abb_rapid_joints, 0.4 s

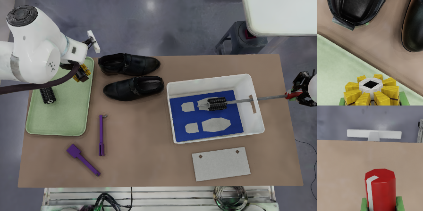R joints -54 4 38 -126 1 130 69, 519 -547 102, 0 4 -100, -99 -11 0, 29. L joints -9 14 0 -106 0 122 47, 616 305 126, 1 0 -100, -81 -58 0, 49. Camera 305 3 847, 23 -1 -97, -2 -100 0
T_ROB_R: MoveAbsJ [-54.2,4.4,38.4,-126.0,0.9,129.6,69.5], vmax, fine, tool0;
T_ROB_R: g_MoveTo 28.8;
T_ROB_L: MoveAbsJ [-8.7,13.8,-0.3,-105.8,0.0,121.8,46.6], vmax, fine, tool0;
T_ROB_L: g_MoveTo 49.4;

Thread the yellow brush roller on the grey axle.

T_ROB_R: g_MoveTo 0.0;
T_ROB_L: MoveAbsJ [-12.0,10.9,-3.0,-103.9,0.9,116.7,45.5], vmax, fine, tool0;
T_ROB_L: g_MoveTo 9.8;
